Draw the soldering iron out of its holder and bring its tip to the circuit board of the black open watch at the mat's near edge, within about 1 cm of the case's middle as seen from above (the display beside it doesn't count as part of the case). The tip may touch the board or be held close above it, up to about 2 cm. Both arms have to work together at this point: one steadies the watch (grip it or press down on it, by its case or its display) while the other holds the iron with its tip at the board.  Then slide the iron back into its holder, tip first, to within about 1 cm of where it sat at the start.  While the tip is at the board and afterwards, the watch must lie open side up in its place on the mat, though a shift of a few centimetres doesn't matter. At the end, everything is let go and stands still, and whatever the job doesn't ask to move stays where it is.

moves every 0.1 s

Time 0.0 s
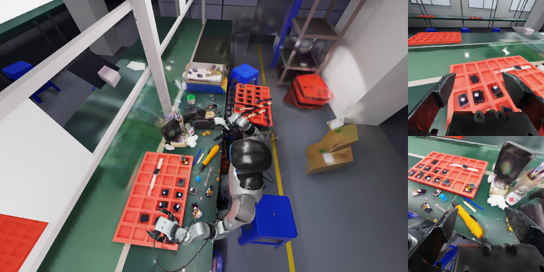C554 R510697392422560484480501598082e577689382 L442703280412529537537497593082e518710267

R499500507504500499500 L506503503499504500500
R499499514508500498500 L512506507498509499500
R498499525513499497500 L520508512496515499500
R497498531516499497500 L524508516495520500500
R497498534518499497500 L526509518495522500500
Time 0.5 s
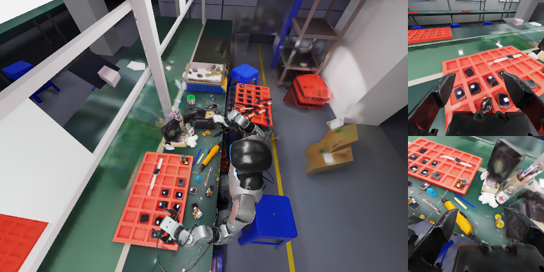C554 R509697401424564493480487597082e577686384 L450708283420535549552501585082e523710263

R497498534519499497500 L527509519495522500500
R497498534519499497500 L527510518495522499495
R497497534519499496500 L527510517495522499495
R497497536519499496500 L527510517495522499500
R497497536519499496500 L528512516496521499500
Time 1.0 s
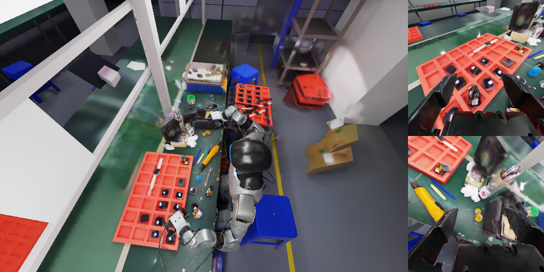C554 R508697415428568509476464590082e576681388 L463714290441542569578506563078e530709257

R497496536519499497500 L528512515496521499500
R497495535519499497500 L528512515495521499500
R496495535520499497500 L528512515495521498500
R496495535520499497500 L529512515495521498500
R495494535520498497500 L528512514495521498494
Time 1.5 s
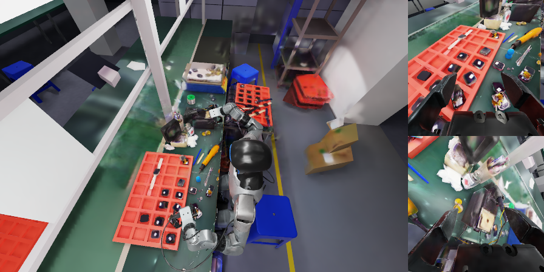C554 R507698429432569525473444579082e574678390 L475720295464549580593507537078e533708254

R496493535519498497500 L528513513495521498494e503490487
R496493535519498497500 L528514513495521498500e502488486
R495493535519498497500 L530513514496521497500
R495494529517499498500 L529512515497520497500
R496494524514499498500 L529513513496520497500
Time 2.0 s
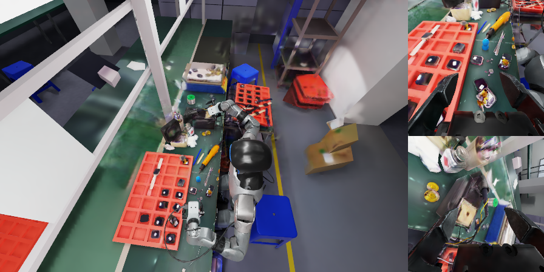C554 R506697445435563542468427560082e569675393 L490727302496557582600505501072e533704249

R497494514509499499500 L527513512495520498500e493490491
R497492507505499500500 L525513511495519499500e490488490
R497493502503499501500 L518508508498513498500
R496492501502499502500 L515505509499510498495
R496492501502499502500 L512505507498509499494
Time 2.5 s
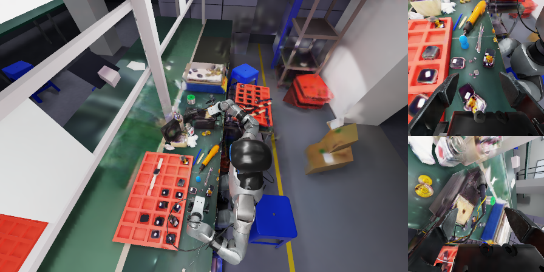C554 R506698447436562545466425556082e568675394 L500732305517562576597501477069e530701247

R496492501 L512505506498509499500e491492496
R497493501 L510504504498508500500e491491495
R498494501 L508501504500505499500
R498496500 L505501504501504499500
R499498500 L503500503500503500500
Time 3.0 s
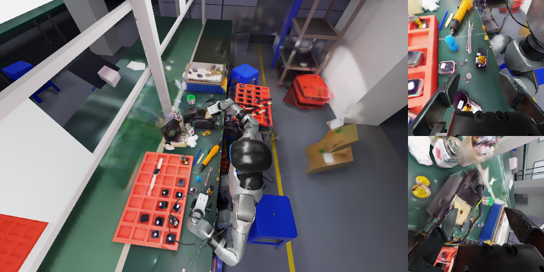C554 R506696447435561545467423555082e568675394 L504734307527564572594500465067e527699246

L502500502500503500500e494494497
L502501502499503500500e494493496
L504500503
L503500503501502499500
L501499501
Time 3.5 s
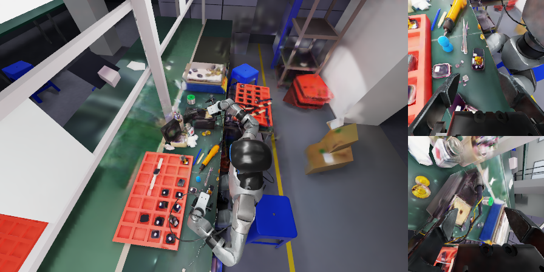C554 R506696447435561545467423555082e568675394 L506735307531565569592498460067e525698246

L500498501
L498498500
L497498500e497496498
L497498500e497496498
L498497501
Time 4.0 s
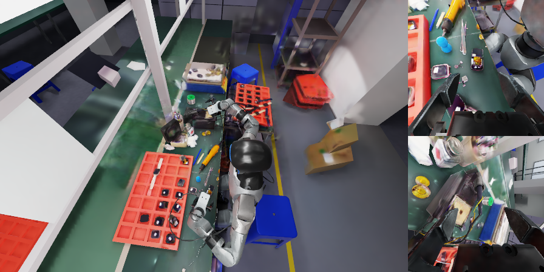C554 R505696447435561545467423555082e568675394 L507735307532565569591498459067e525697245

L498498500
L497498500
L498499500
hold
hold
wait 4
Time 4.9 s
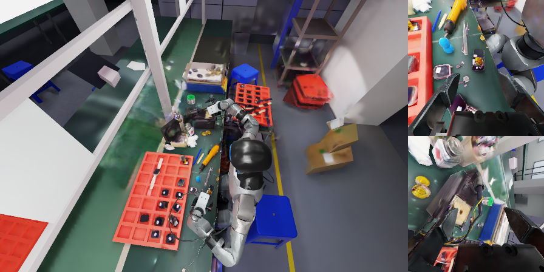C554 R505696447435561545467423555082e568675394 L506735308531565570592499460067e524697245

R494506504500500500488 L503507504499501500494
R488511508500501500488 L505513508499501500494
R485519512500501499474 L506519512499501500490
R487523513499501497479 L506520512499500500492
R489522512499501497490 L506518511
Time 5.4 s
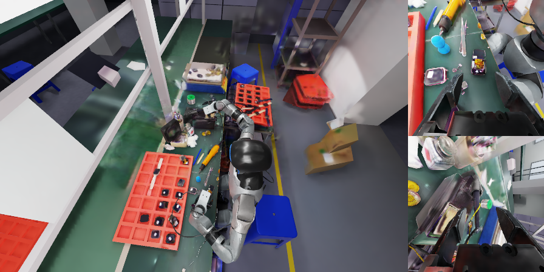C554 R498699451433559546469422555051e561675396 L508740312532565569592498460055e524700248

R495519508499501497500 L504513508
R497517506500501497489 L505511507
R496513505500500497489 L505509507
R495511505500500498495 L504507507
R497511505 L504507506
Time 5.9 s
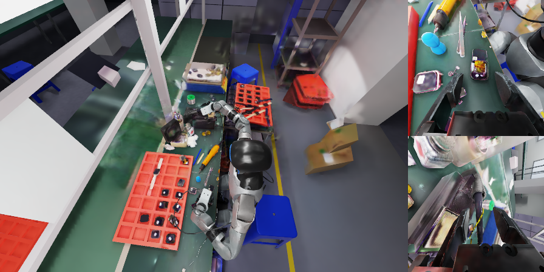C554 R495703454434560546468423555041e556676397 L509744315531565569592498460054e525703250

R498509503 L503505504
R498508502500500498493 L503504504
R498507502500500498493 L503503504
R498507502 L503504505
R498508502 L503504505
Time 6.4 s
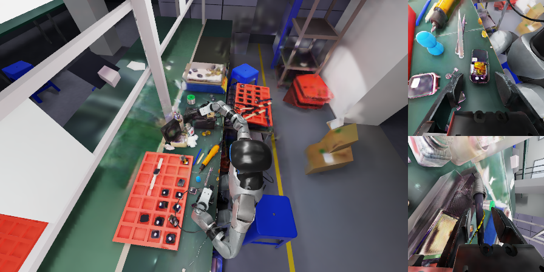C554 R494706455435560547468423555034e552676397 L510746316531565569592498460054e525704251

R498507502 L503504505
R499506501 L502503503
R500506499 L501502502
R500504499
R500504498
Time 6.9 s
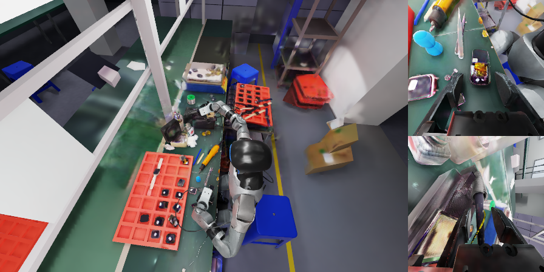C554 R494706456436560547467423555034e551676397 L510746317531565569592498460054e525704252

R500504498 L502500501
R499503498 L502500501
R499503499
R499502499
hold
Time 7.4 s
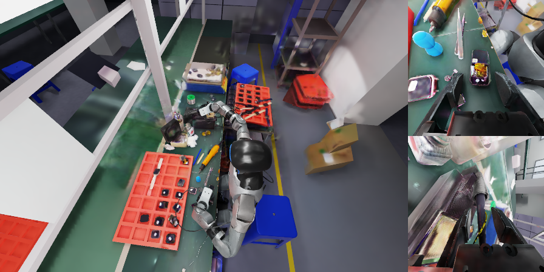C554 R493707455436561547467423555034e551676397 L510747317531566569592498460054e525704252

hold
hold
R501501500500500500488 L500500500500501500488
R501501500500500500488 L500500500500501500488
R500500500500500500472 L500500500500500500478
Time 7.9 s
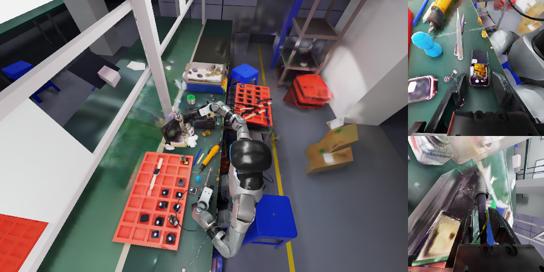C554 R493707455436561547467423555018e551677397 L511747317532565569591498459040e525704252

R500499500500500500477 L499500500500500500483
R500500500499500500487 L499500500500500500491
R500500500499500500487 L499500500500500500491
R500500500500500500487 L499500500500500501491
R503498499
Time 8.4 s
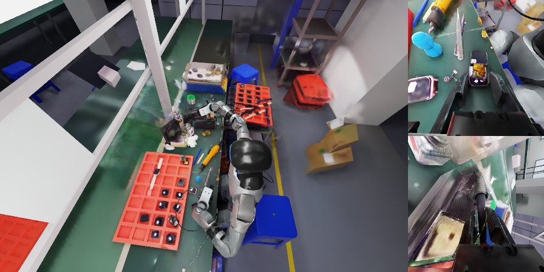C554 R494707456436561547467423555014e552676397 L511747317532565569591499459036e525704252

R507496499
R518489497
R527483497
R531477496
R532475496
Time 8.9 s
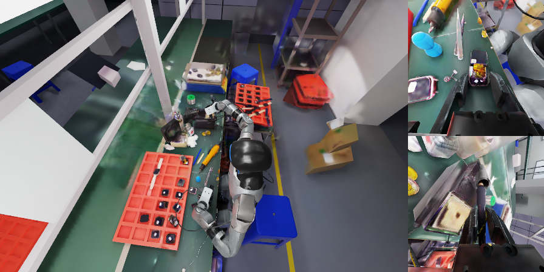C554 R504703454437562546464424554014e561674396 L511747317532565569591499459036e525704252

R523477497500500503490
R524476498500500504490
R528476498500501504490
R526477499501501503490
R515472493501500503490
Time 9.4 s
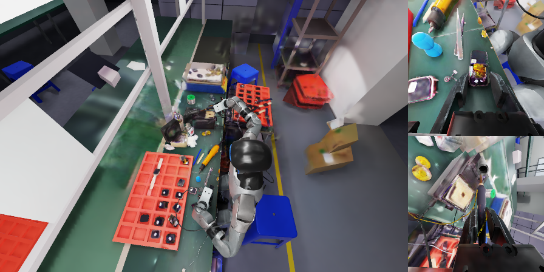C554 R517695452437563546465425556014e571671393 L511747317531566569591499459036e525704252

R508469490501499503490
R507469489501500503490
R506474491501501503490
R504478492501501503490
R502482494
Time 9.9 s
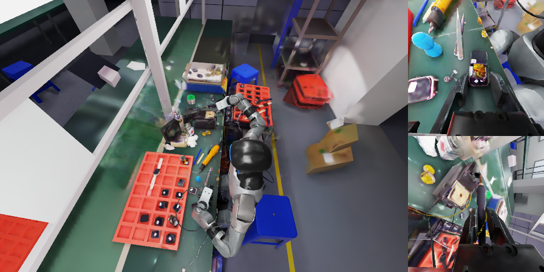C554 R519686448436562545466424555014e575669391 L511747317531566569591499459036e525704252

R501485496
R502488497
R502490498
R502491498
R502492499
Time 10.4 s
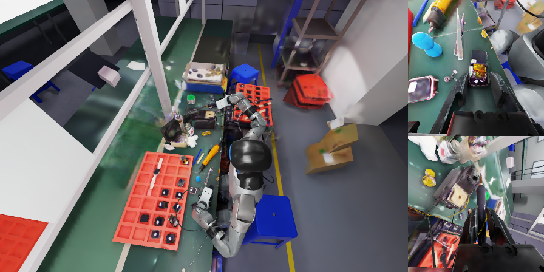C554 R518682446435561545466423555014e576668391 L511747317531566568591499459036e525704252

R502492499
R503492499
R503493499
R503495501
R503496502
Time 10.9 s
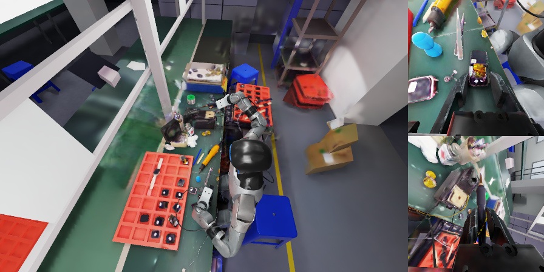C554 R518680444435561545466423554014e576668391 L511747317531566568591499459036e525704252

R503497502
R503497502
R503497502
R502498502
R502499502
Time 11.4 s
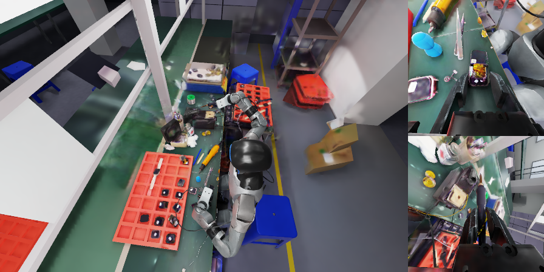C554 R518680445435561546467423555014e576668391 L511747317531566568591499459036e525704252

hold
hold
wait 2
R498503498500499499490e500500500
R494510492499496497490e499503500
R487521483497491495490e498507501
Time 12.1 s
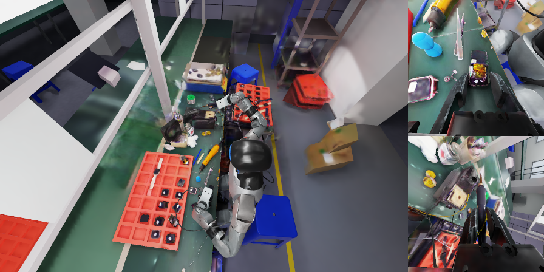C554 R518681444435561544465424554014e576669391 L511747317531566568591499459036e525704252

R480533472496485492490e497511501
R475543461495480490490e496513501
R471549449494475489490e494516501
R469553436493470488490e492519501
R470553424493466489490e491520500
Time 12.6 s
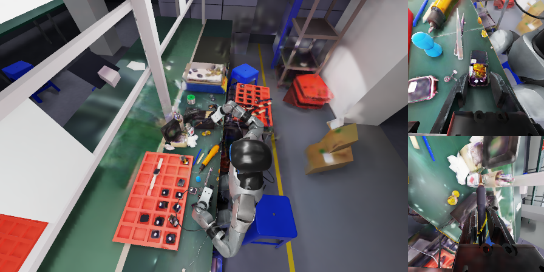C554 R506699423432572515440434544014e574675391 L511747317531566568591499459036e525704252

R473551413493462490490e490521500
R478545405492459492490e488521499
R484538399492458494490e486521499
R492530397492457496490e485520499
R500522398493457498490e484519498
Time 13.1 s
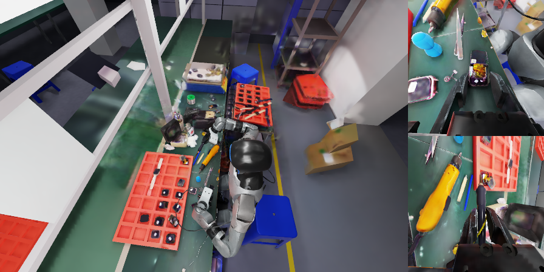C554 R498715383443576468419442508014e568684390 L511747317531566568591499459036e525704252

R508514403493458500490e484517498
R515508412493461502490e485515497
R519502423494465503490e486513497
R519499436495470503490e488511497
R517497451496476503490e489508498
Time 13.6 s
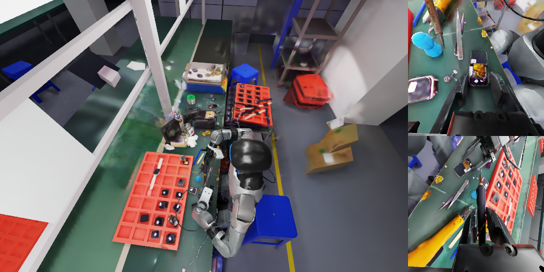C554 R503717350464570438426438474014e563690389 L511747317531566568591499459036e525704252

R514498468497484502490e493505499
R509499482498491501490e497503499
R505499490499495500490
R503499493499496500490
R503499493499497500490
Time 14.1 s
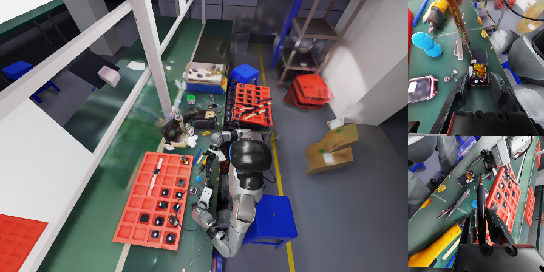C554 R505717346469568434429437469014e562691389 L511747317531566568591499459036e525704252

R503499493499497500490
R502499494499497500490
R502499495
R501499497
R501500498
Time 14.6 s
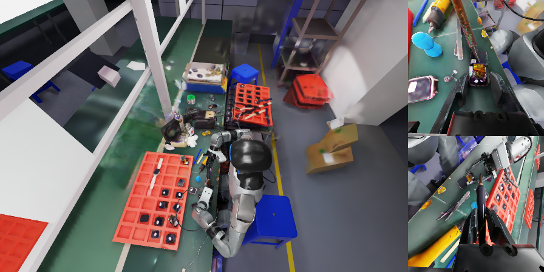C554 R505717344470568433430437467014e561691389 L511747317531566568591499459036e525704252

hold
hold
hold
hold
R500505500
R500511501
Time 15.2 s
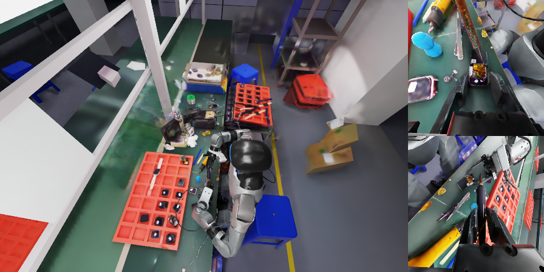C554 R506717344471567432430436467014e561692389 L511747317531566568591499459036e525704252

R500517503
R501519504
R501518503
R501514502
R501511502
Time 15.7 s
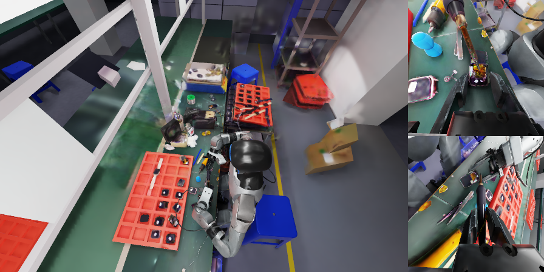C554 R506723344470567432430436467014e562694387 L511747317531566568591499459036e525704252

R501509502
R501509502
R501509502
R501507501
R501507501
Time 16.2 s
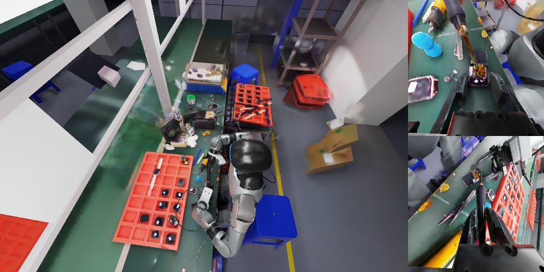C554 R506726344470567432430436467014e562695386 L511747317531566568591499459036e525704252

R501507501
R501507501
R501505501
R501503501
R500502501
